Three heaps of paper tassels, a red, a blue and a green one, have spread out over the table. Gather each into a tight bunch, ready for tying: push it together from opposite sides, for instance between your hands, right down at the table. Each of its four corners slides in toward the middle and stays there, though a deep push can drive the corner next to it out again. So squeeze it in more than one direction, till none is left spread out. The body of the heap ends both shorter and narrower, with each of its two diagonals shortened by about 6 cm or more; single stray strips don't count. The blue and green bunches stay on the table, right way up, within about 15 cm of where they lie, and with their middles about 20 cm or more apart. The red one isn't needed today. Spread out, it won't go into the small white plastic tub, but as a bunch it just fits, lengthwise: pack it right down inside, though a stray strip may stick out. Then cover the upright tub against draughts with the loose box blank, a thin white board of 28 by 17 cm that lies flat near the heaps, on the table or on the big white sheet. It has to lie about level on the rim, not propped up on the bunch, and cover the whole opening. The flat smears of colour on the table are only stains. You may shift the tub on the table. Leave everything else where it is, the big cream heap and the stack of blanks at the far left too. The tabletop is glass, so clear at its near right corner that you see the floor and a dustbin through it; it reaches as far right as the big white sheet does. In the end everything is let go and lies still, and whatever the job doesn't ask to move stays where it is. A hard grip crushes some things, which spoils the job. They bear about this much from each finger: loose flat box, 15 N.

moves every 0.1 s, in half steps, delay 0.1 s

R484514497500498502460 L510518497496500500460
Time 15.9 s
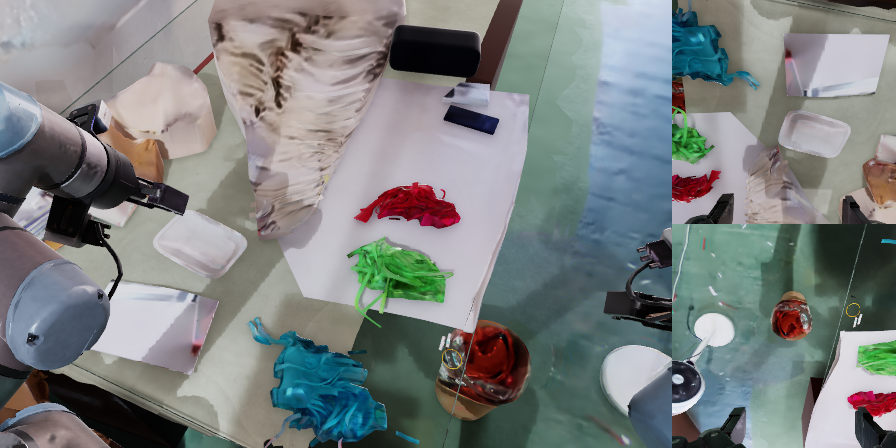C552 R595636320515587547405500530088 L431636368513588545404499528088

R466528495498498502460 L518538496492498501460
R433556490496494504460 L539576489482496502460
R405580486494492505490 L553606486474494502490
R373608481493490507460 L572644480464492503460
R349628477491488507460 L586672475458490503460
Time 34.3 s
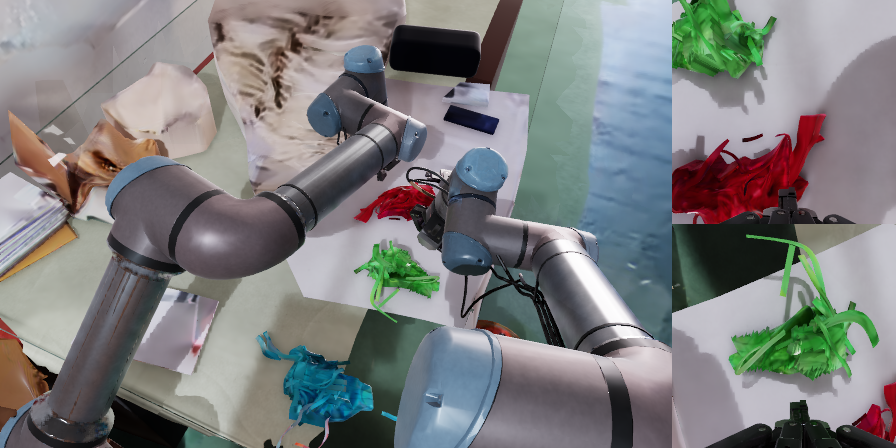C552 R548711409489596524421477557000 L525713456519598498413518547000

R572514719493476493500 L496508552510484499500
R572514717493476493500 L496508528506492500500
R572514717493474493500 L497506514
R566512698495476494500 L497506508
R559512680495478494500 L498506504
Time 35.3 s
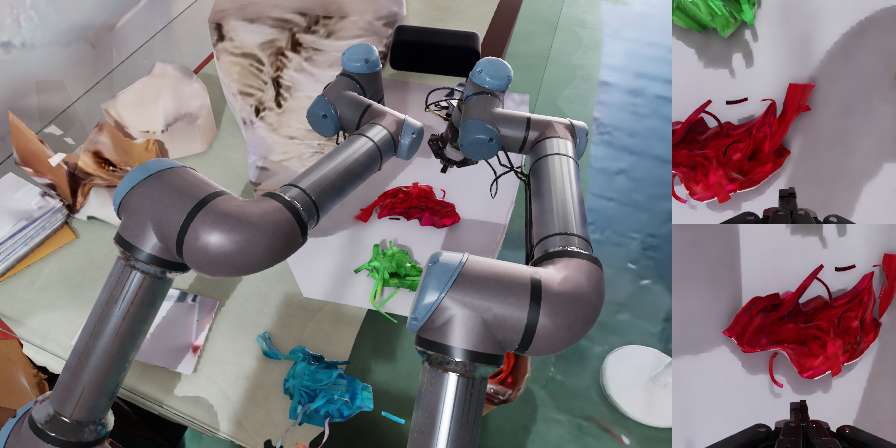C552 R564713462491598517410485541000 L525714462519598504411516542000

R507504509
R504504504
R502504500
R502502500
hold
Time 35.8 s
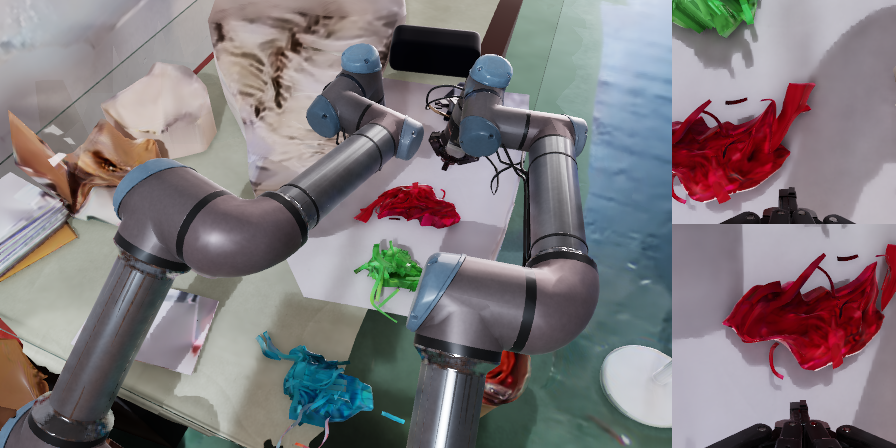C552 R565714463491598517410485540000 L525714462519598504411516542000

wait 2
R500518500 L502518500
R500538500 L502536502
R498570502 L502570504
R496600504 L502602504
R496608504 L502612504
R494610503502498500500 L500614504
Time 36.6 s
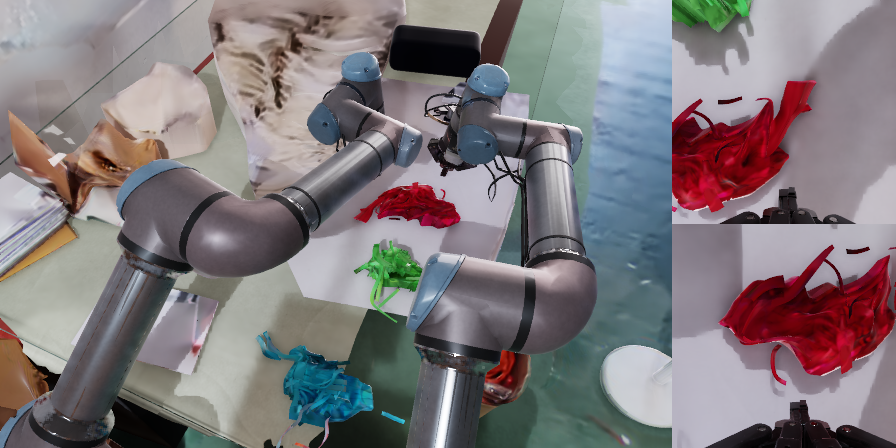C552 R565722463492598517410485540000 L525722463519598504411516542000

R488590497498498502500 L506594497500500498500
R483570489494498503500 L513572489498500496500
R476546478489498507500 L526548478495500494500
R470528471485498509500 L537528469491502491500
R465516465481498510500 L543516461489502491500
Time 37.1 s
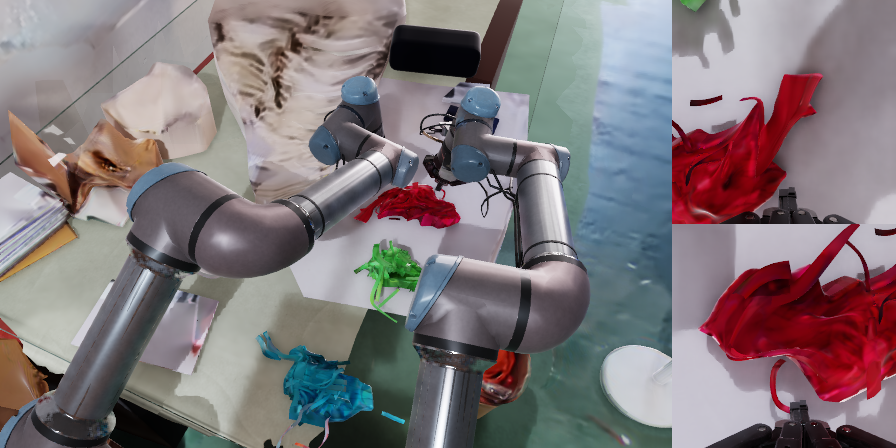C552 R564733462490598515410485540000 L526733462521598503411518542000

R463508461479498510500 L548510458487502491500
R463502463479498510500 L548506456487502491500
R463500463481498510500 L546506458487500491500
R472500472485498509500 L535504469491500493500
R479498482492498505500 L524502478494500496500
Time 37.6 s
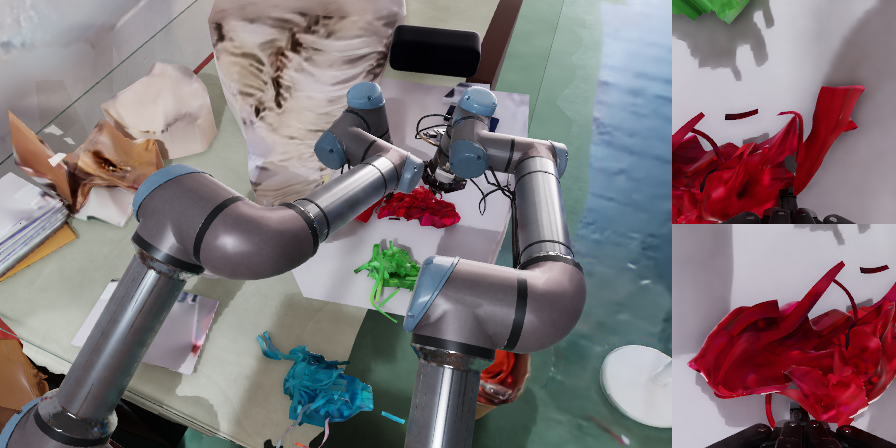C552 R559734457485599505410484541000 L533734456525597496412525541000

R496490500498500504500 L504494494
R509482515502500500500 L489488509
R518458524506500499500 L478462518502500500500
R526438530510500499500 L470438528
R530430521510502497500 L466428519506500504500
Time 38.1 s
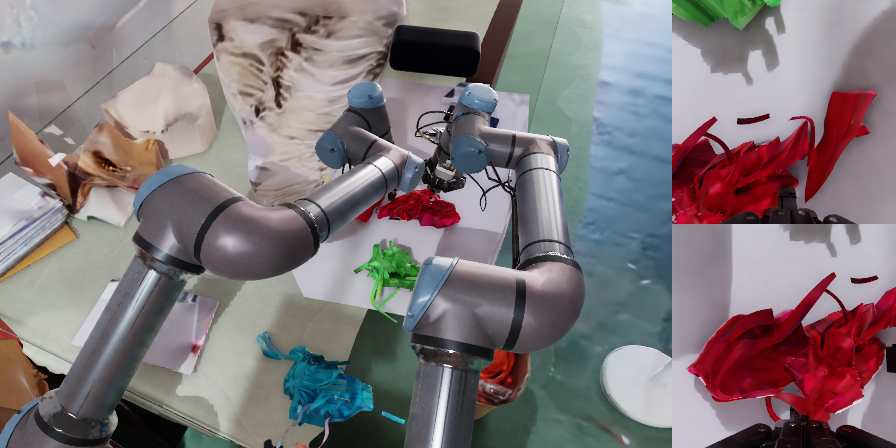C552 R559731457484599504410484540000 L533733455527596495413526541000

R533430511510502497500 L465424511508498505500
R543440486510502497500 L463436491509498509500
R551444466510500497500 L462450473511498509500
R570464428508500495500 L454468444515498515500
R585476399508500495500 L451480418519498518500
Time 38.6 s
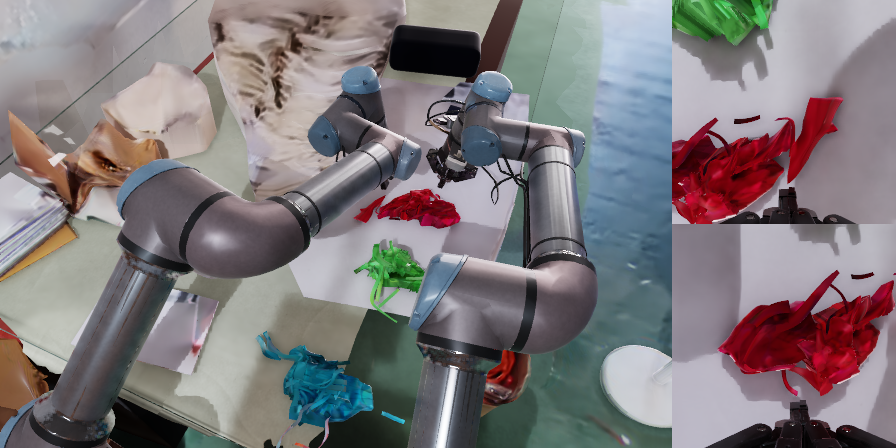C552 R564724457485599508410483540000 L528724455523597498412522541000

R590486383508500495500 L449490408520498520500
R589494375506502495500 L450498406520498520500
R573506394506502495500 L457510418517498515500
R557518412504500496500 L463520433513498513500
R539542439 L476544452509498509500
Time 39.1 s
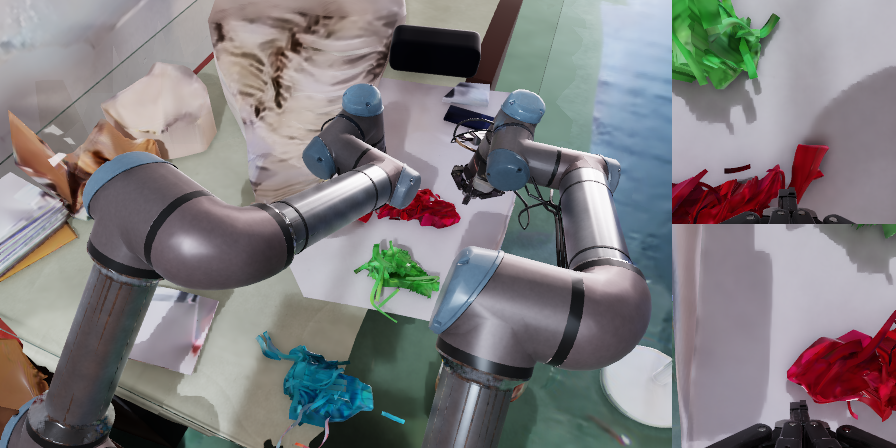C552 R578723440488599512410484540000 L520723441513599508410509542000

R525564462 L485564469507498507500
R509568483504500498500 L495570486506500502500
R498568498506500500500 L504570498
R481552514510502503500 L517556515508500497500
R468538525514502505500 L528540528511500493500
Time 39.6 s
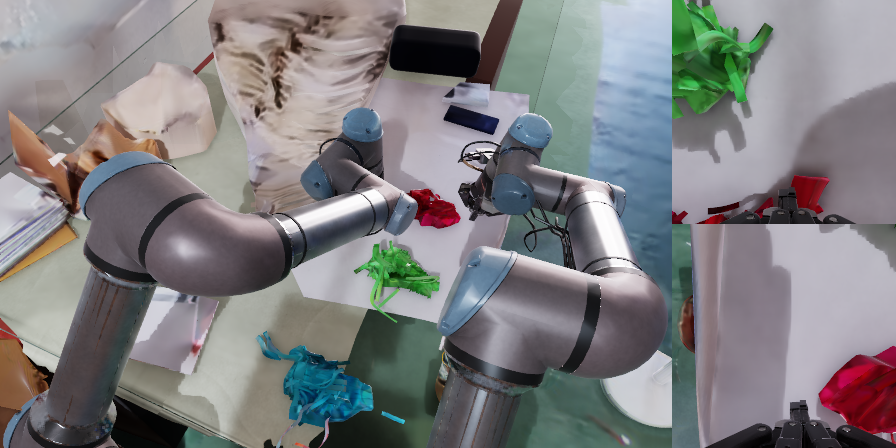C552 R581732436489598514409484539000 L519732438511599512409505542000

R455522536515502507500 L537524539515500491500
R446512544517500507500 L542512546515500489500
R444506546519500510500 L546506550517500487500
R444502548519500510500 L548502552517500485500
R444502546519500510500 L546500550517498487500
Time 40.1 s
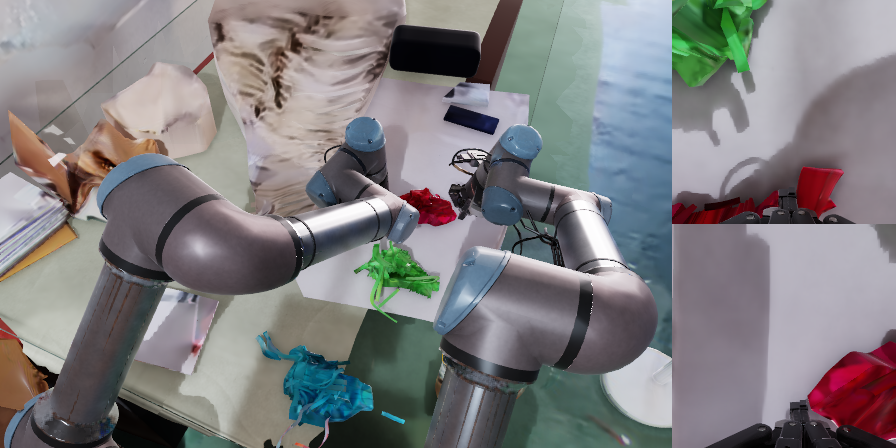C552 R574734442485596523410477538000 L525735444517597519410507543000

R446500544517500507500 L544500550517498487500
R459500533514500505500 L533500537513500491500
R472500522510500505500 L524500526509500493500
R483500513 L515500515504500496500
R490502505 L507500509
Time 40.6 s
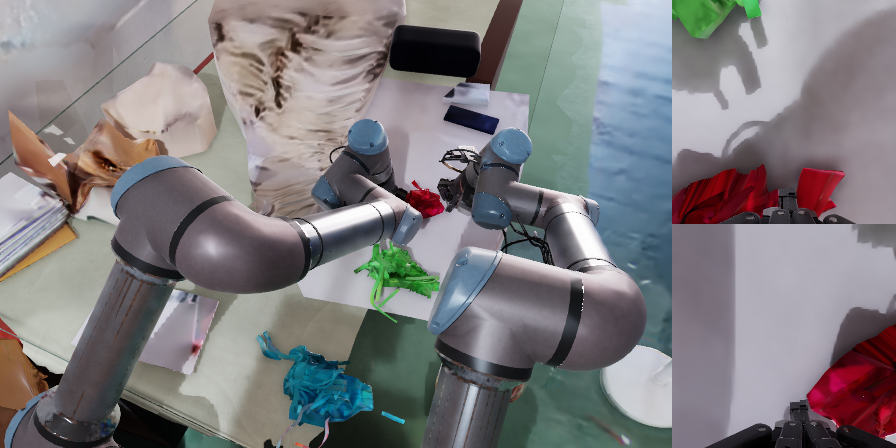C552 R569734447482594530411472536000 L529735450521594525410509543000

R494502501 L506500504
R494502500
R496502500
hold
hold
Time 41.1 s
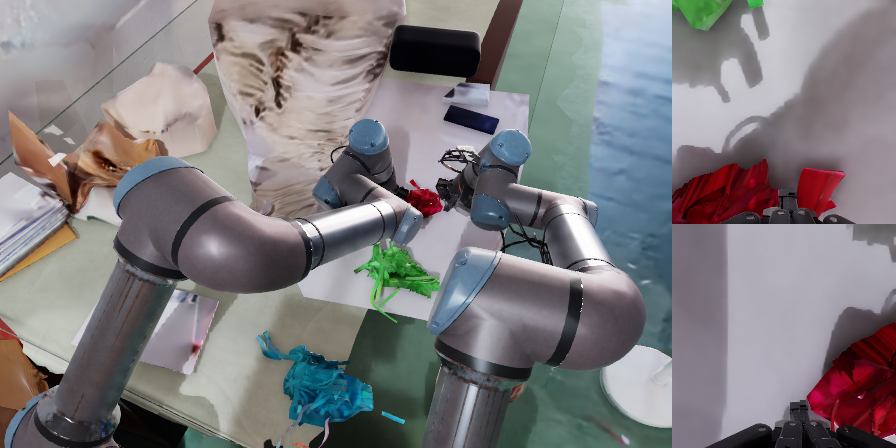C552 R568734447482593531412471536000 L530735451522594526410509543000

hold
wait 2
R509492493498500498540 L491492491498500502540
R517484483494500498540 L481486482496500504540
R526458478492500497540 L476460474492500505540
R530432474492500497540 L472434472489500507540
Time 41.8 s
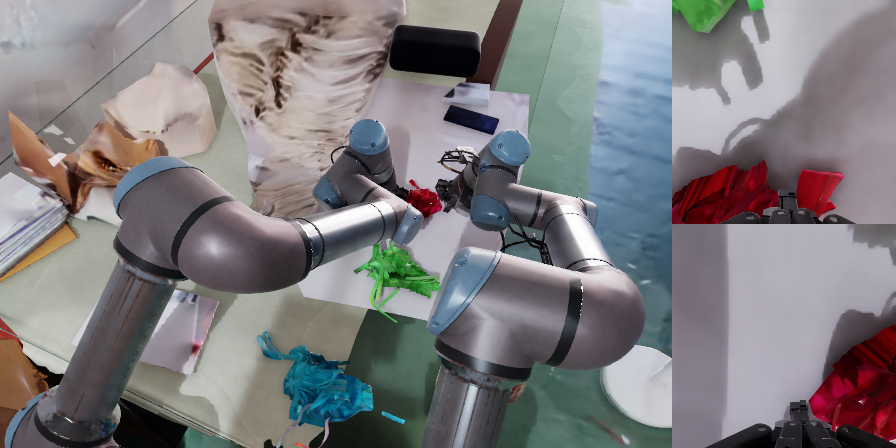C552 R568734446482594529411472537010 L529734449521595525410509543007

R531412470494500498540 L478418472489506507540
R531400466494498496540 L484410475489514509540
R526408456498498496540 L498418482491522507540
R521416446500496494540 L507432489493528507540
R511430413509494493540 L526448496495544508540
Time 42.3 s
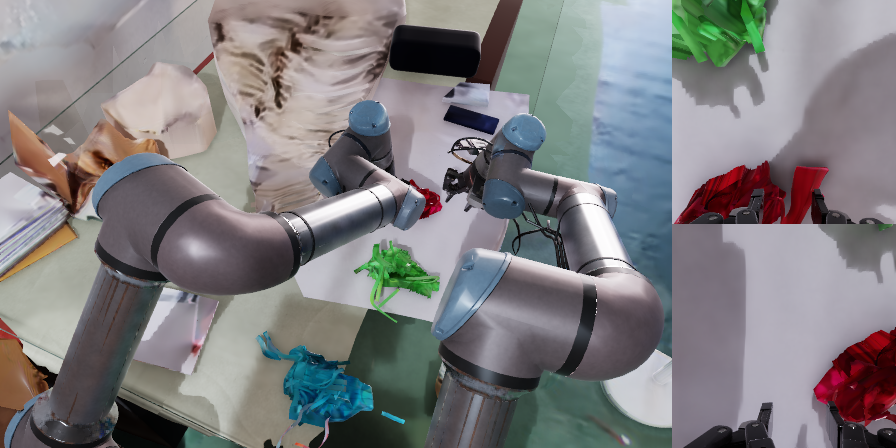C552 R572722441483595526411474537059 L527723446518597518412507548052

R505438386513492489529 L542460503497558508536
R500440352519490486515 L565468509499580508522
R498440327523488484508 L581480513499596510510
R496440309528486482500 L595482516501608510507
R495440299530486482500 L601484518503614510500
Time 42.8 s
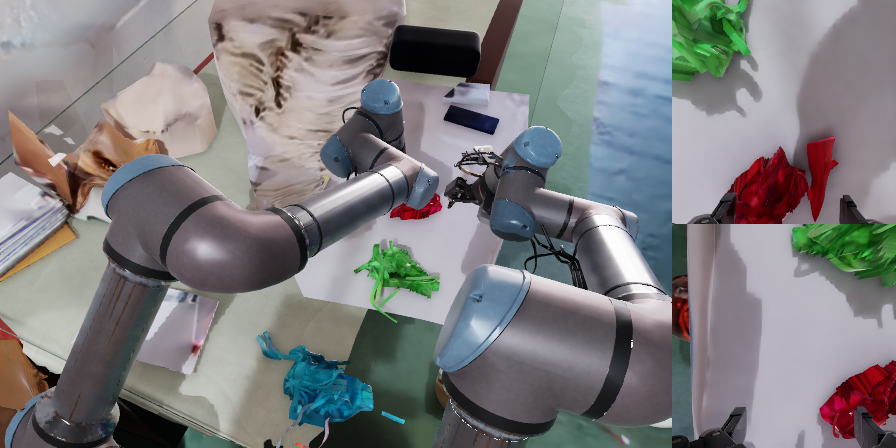C552 R572713421487594533408477530087 L536718447519598510436504577088

R494444309527486484500 L595486518503610510500
R493448323525488486500 L589488515503602508500
R494458355521490488500 L571490512503584506500
R493466385517492491500 L557494509504568504500
R496476423513494493500 L538496507502544502500
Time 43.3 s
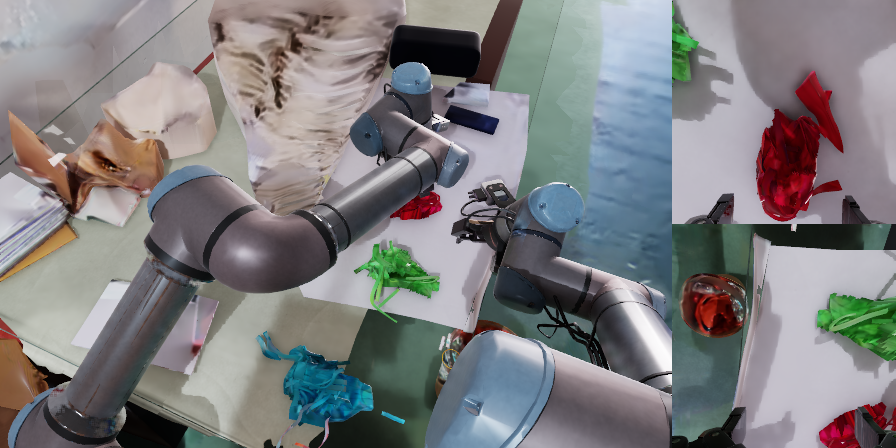C552 R572706394492589544404480522087 L549716449518598502483501599088

R498484454508496497500 L522498504502528502500
R500488476 L512500501500514502500
R501492488 L506500500500508500500
R500494494
R502494498
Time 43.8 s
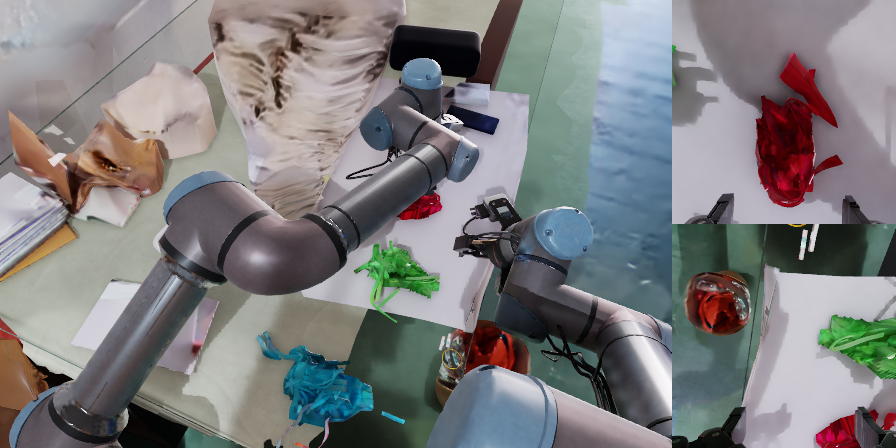C552 R571705389492588547404481519087 L552715450517599501494500600088

R502496500
hold
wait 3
L498520502
L500538502
L502560502
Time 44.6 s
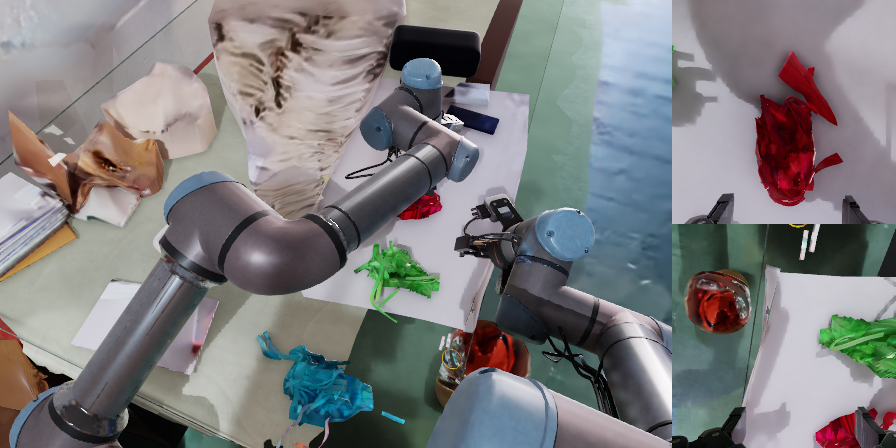C552 R571704389492588547404481519087 L552716450518598501495500600088

L502578500
L502582500
L502584500
L500578500
L500572500
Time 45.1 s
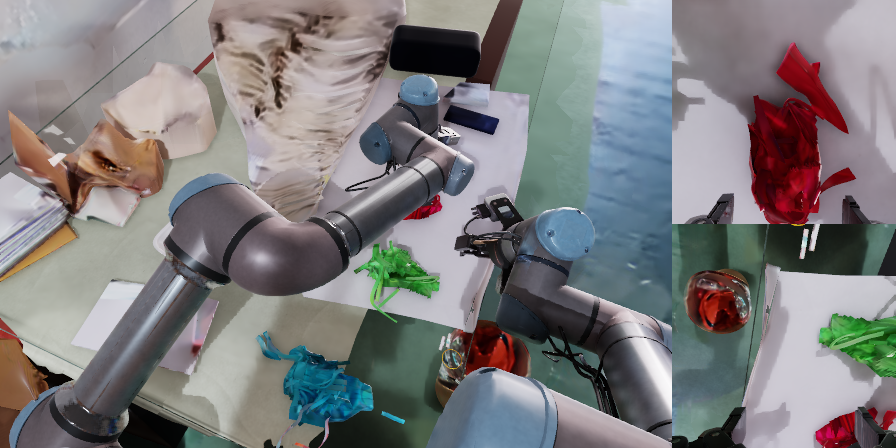C552 R571704389492588547404481519087 L553727450518598501495500600088

L500552498
L500536498
L500520498
L500512498
L500506500
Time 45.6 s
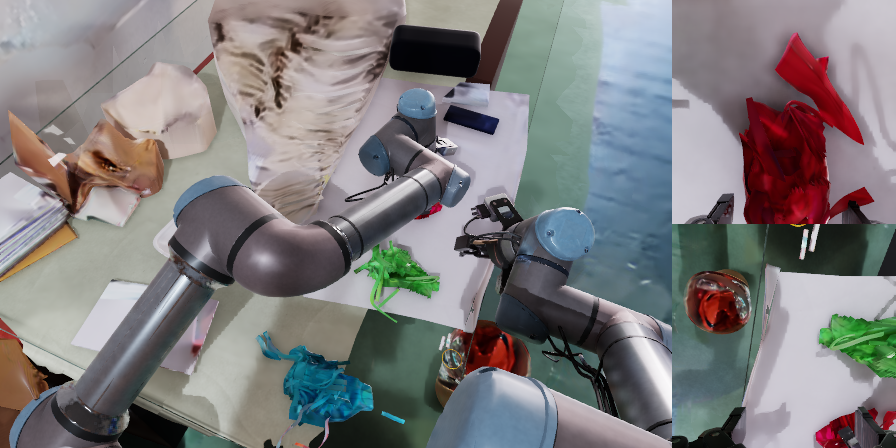C552 R571704389492588547404481519087 L553734450518598501495500600088

hold
hold
hold
hold
hold
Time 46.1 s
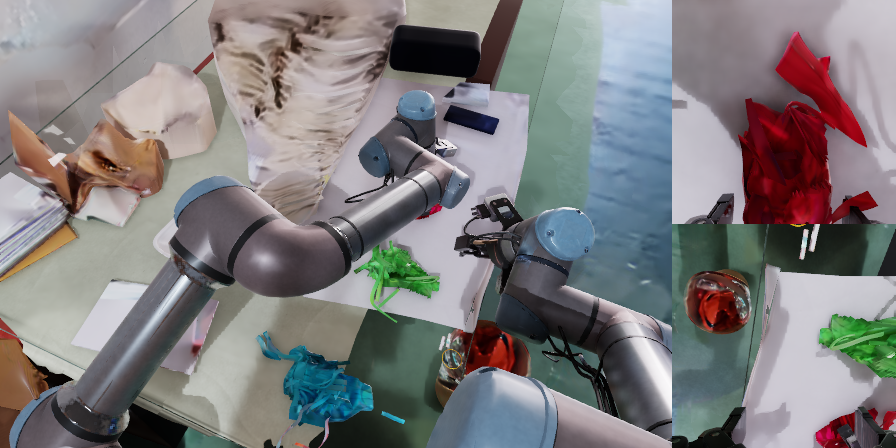C552 R571704389492588547404481519087 L553734450518598501495500600088

hold
R500498498 L500498500500500500460
L500498500500500500460
L500498500500500500460
hold
R497498494 L500478500500500500460
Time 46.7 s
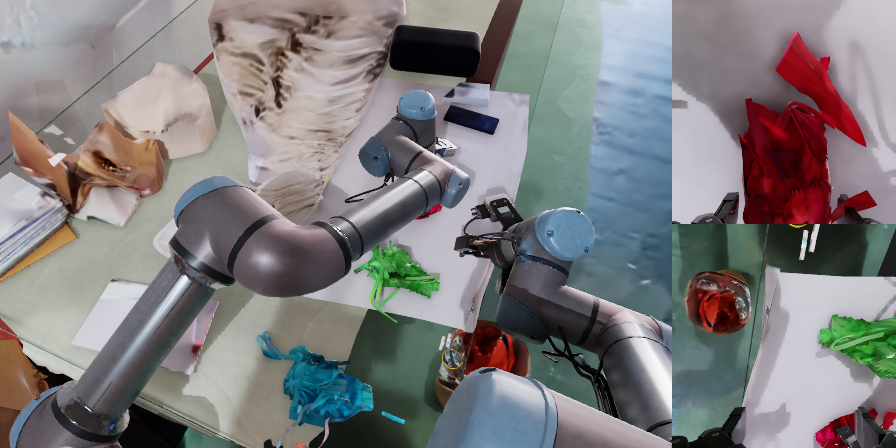C552 R571704389492588547404481519087 L553734450517598501495500600067

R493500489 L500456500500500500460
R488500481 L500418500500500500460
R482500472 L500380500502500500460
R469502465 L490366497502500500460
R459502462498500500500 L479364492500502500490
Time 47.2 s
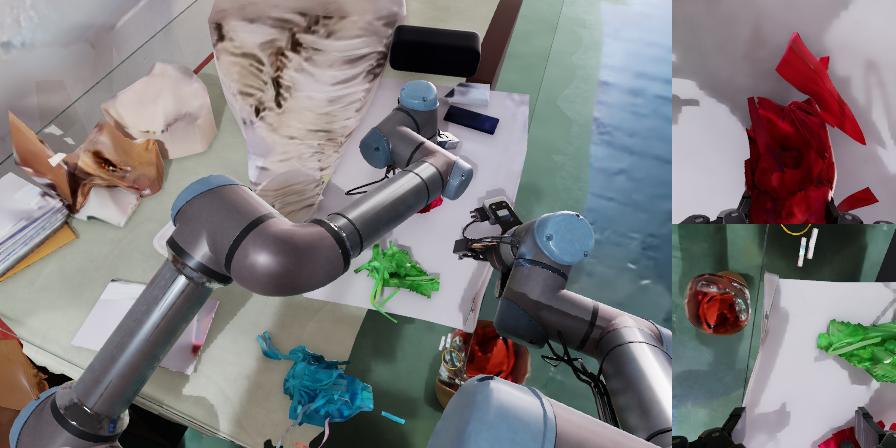C552 R570704386492588547404481519087 L552724450517599501495500600055

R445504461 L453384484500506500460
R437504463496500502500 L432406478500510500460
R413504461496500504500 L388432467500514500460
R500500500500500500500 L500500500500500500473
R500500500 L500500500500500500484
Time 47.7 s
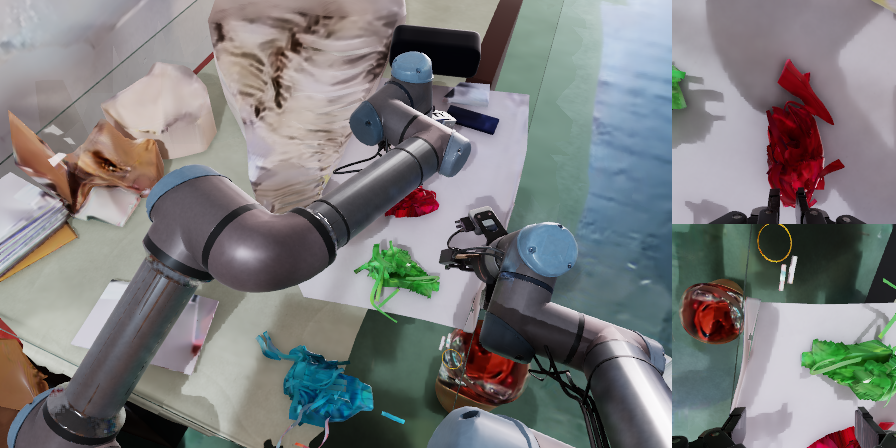C552 R562704381492588546404481519087 L545711448517599500498500600014

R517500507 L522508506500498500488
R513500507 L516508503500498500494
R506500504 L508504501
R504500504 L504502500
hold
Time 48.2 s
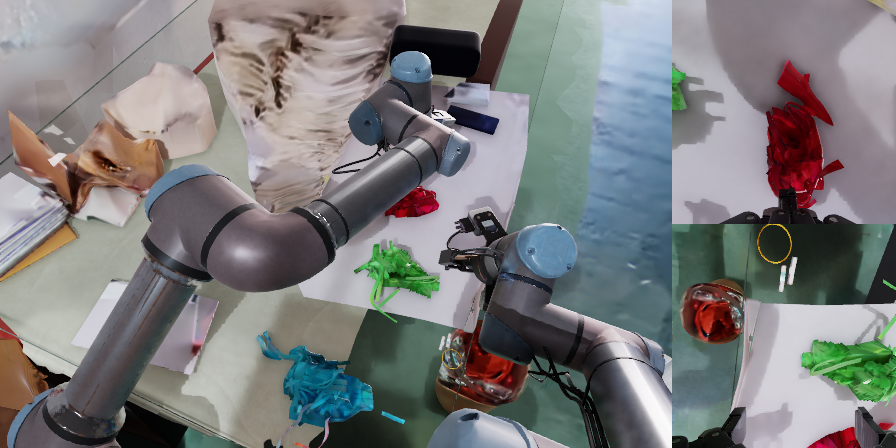C552 R563704381492588546404481519087 L546711448517599500498500600000

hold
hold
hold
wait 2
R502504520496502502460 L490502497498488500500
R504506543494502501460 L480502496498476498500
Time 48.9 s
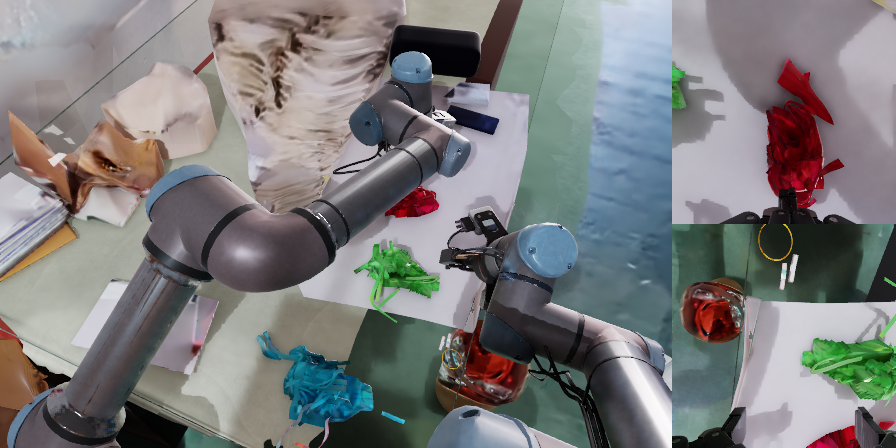C552 R563704382492588546404481519087 L547711448517599500497500600000

R511514587486504503460 L461504491498452496500
R518520626482506504490 L445500489499430494500
R524526669475508506460 L427500486499408492500
R527530701471510506460 L415504483499392490500
R530534721469512507460 L407504482501382488500
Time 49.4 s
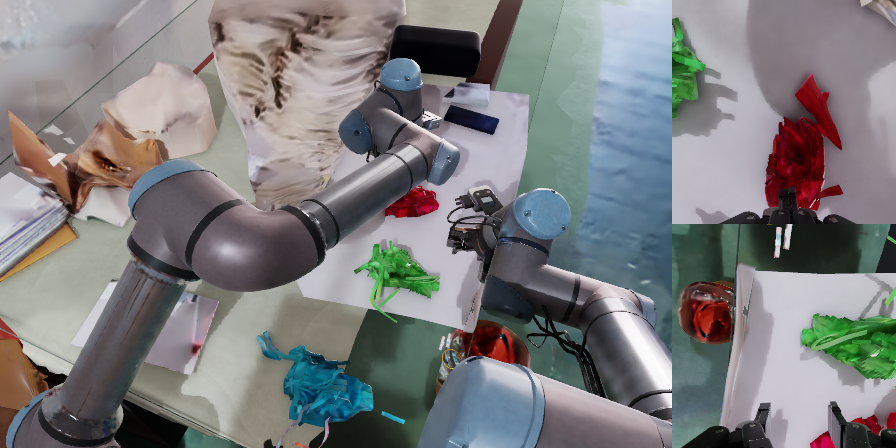C552 R565706396491591540405481523049 L541712447518598504471501596000

R531536733467512507460 L401504482503376488500
R530536721469512507460 L405504482505382488500
R527534707471512506471 L409502482505388490500
R522530666477508506485 L425502486505408492500
R517524632482508504492 L439500489504426494500
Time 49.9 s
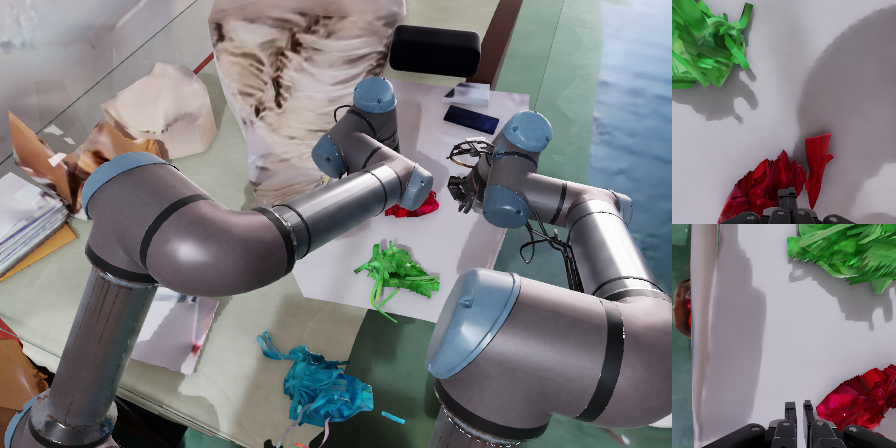C552 R571711433489596525407482532004 L526714444517597518418503557000

R511518585488504503500 L458498493502452496500
R506512551492502501500 L474498494502470496500
R504506526 L486496497500484498500
R501504512 L492496497500492498500
R500502504 L496496498
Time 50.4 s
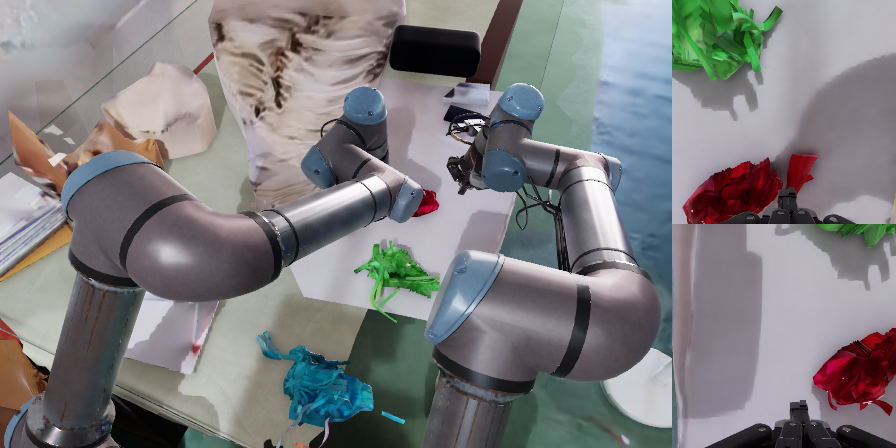C552 R572713443489597520408482535000 L521714443514596522408504539000

L498496500
L498496500
hold
hold
hold
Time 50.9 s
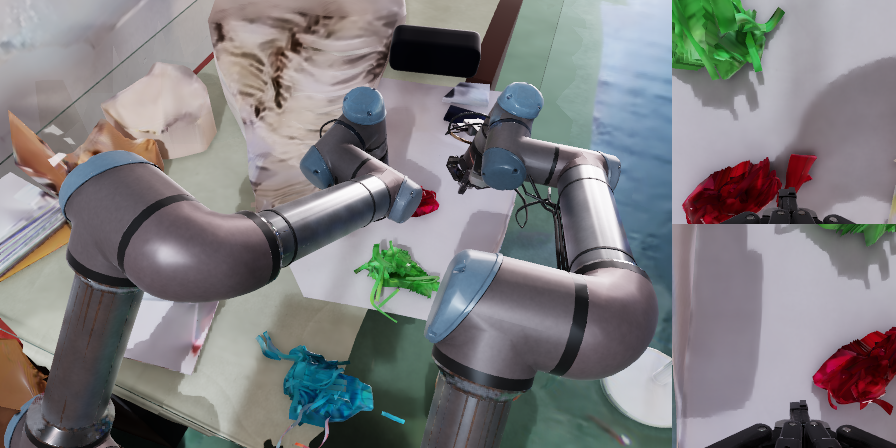C552 R572713443489597519408482535000 L521714443514596522408505538000

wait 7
R502516502 L500520500498500502500
R502536504 L500540500494500503500
R502570504 L500576498490500505500
R501602506502500500500 L500604498485500507500
R502616504 L498614498483500507500
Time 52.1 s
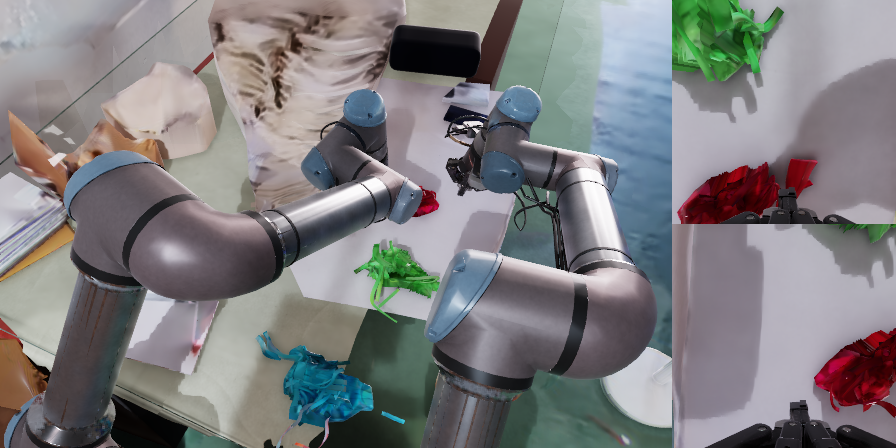C552 R572717444489597520408482535000 L521718443513597520408505538000

R500616504 L498616500483500507500
R493596509504500502500 L505594508490500501500
R485574515508500505500 L513572517498498498500
R474550522511500509500 L524546530509498491500
R465532529515500511500 L533526539517498487500
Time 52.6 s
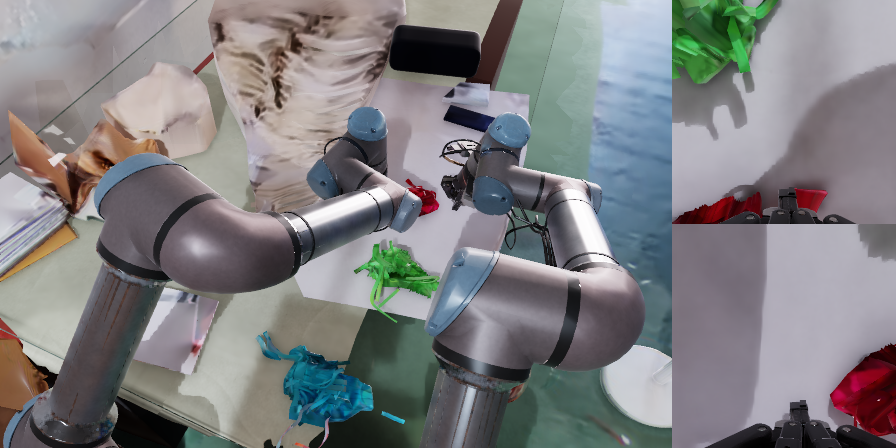C552 R571732445488597523408480534000 L522733444512598515408505538000

R459520531517500513500 L536514545521500484500
R457514533519500514500 L536510545523500484500
R468510525513500511500 L529508533517500487500
R477508516509500507500 L520506522511500491500
R485508509506500504500 L511504511506500495500
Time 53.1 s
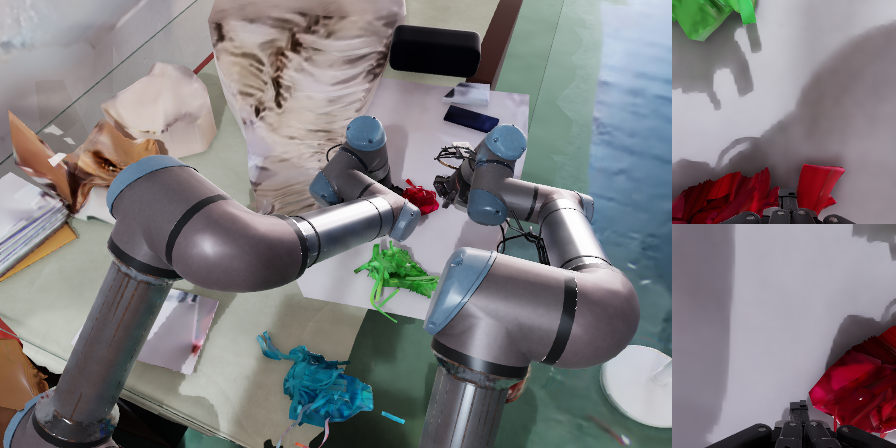C552 R566733450482593531410472532000 L527734450519595525408509538000

R492508503 L506504504
R496508502 L502504502
R498508500 L500504500
R498506500 L500504498
R498506500 L500504498
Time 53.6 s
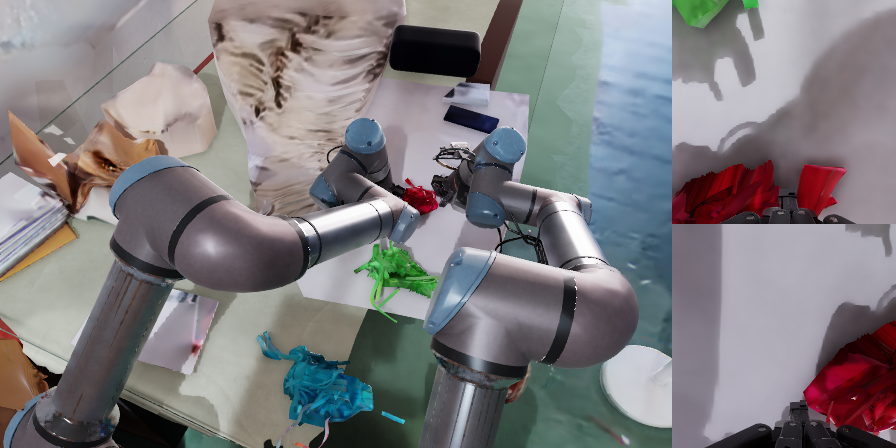C552 R565734450481593533410471532000 L528735451520594526408509538000

R500504500
hold
hold
hold
hold
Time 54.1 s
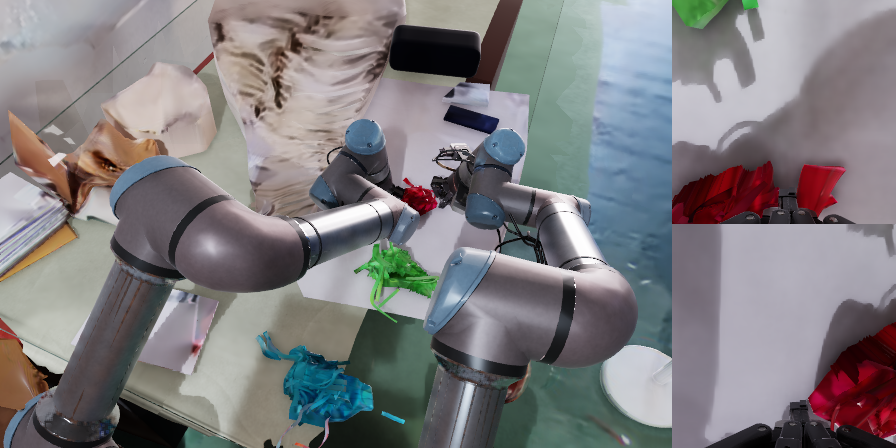C552 R565735450481593532410470532000 L528735451520594526408509538000

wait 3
R509490493498500500540 L493490491498500502540
R517482483496498500540 L485482483494500503540
R526456478494498498540 L480458476492500505540
R530430476492500497540 L476432472489500507540
R531416470492500497540 L480416474489506507540
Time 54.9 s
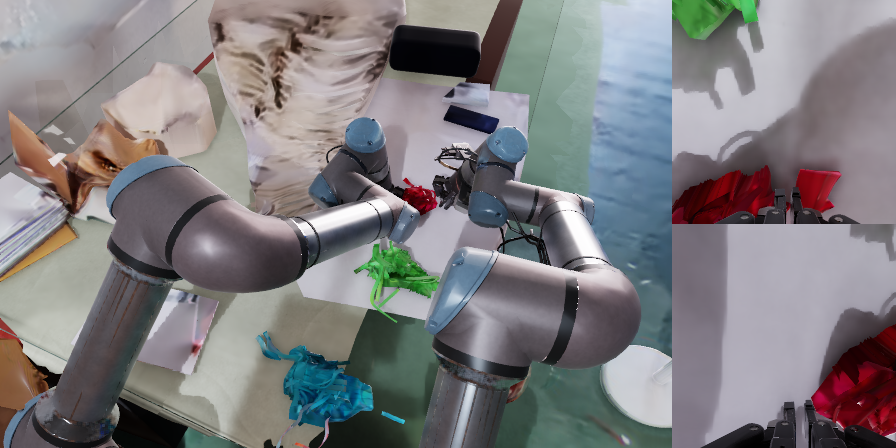C552 R567732448481593530410472532024 L526733449519595523408509538021

R529406466494500496540 L486408477489514509540
R524412454498498496540 L499418486491522507540
R519422443500498494540 L509432491494528505540
R510436408507496493540 L528448500496544506540
R504444382511494491529 L546460508498558506535
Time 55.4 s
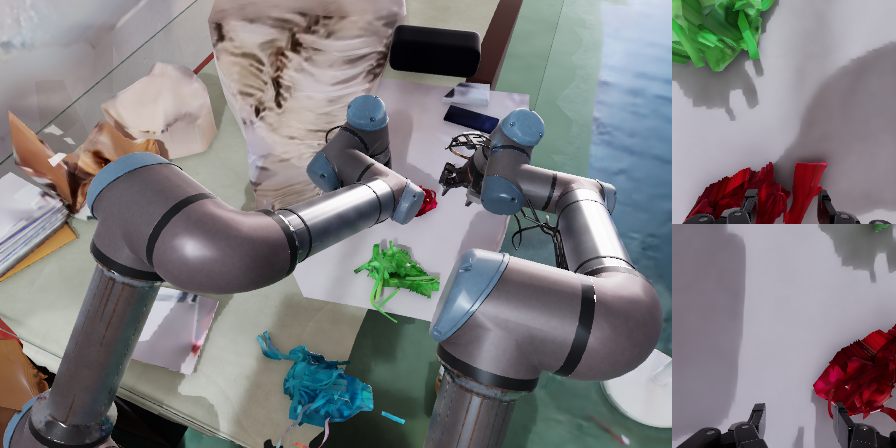C552 R570721443483594528409474532065 L525723446516597517411507545059

R499444347517494487515 L567468516499578508521
R495444319521492486508 L583480521501596508510
R492444303525492484500 L596484524501608508507
R491444293525490484500 L602486525503614508500
R490448303525492486500 L596488524503610508500
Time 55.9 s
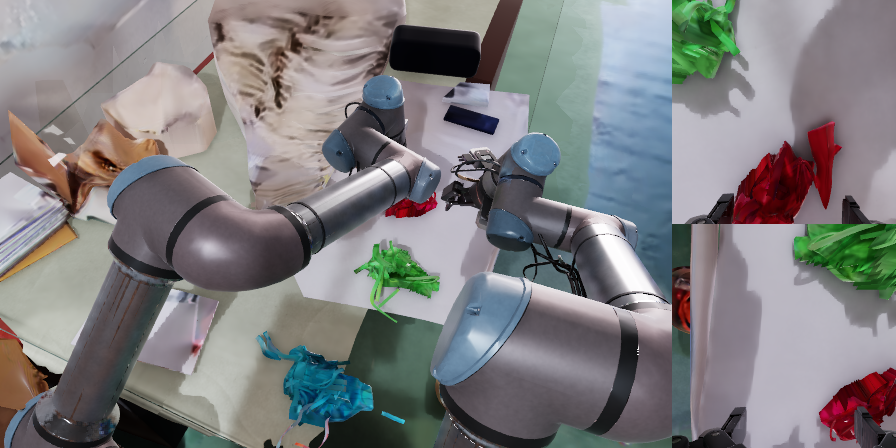C552 R570711417488592537406478526087 L537718449518598509441504581087

R489454316523492488500 L589488521503602508500
R490462351519494490500 L573490518503582506500
R492470381515496491500 L557492515504566504500
R494480421510496495500 L537496509502544502500
R496488452506498497500 L524498506502528500500
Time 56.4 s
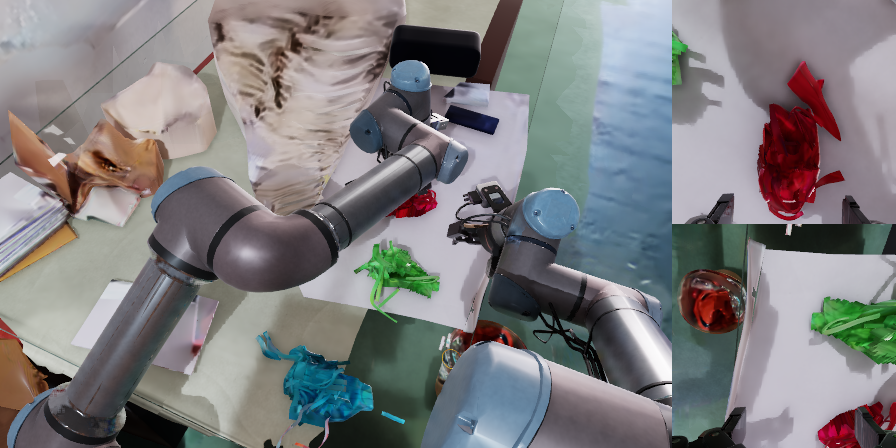C552 R569705394492589546404481521087 L548716451517599502483501598087

R498494474 L514498503502514500500
R499496486 L508498503500508500500
R499498492 L504498500
R498498496
hold
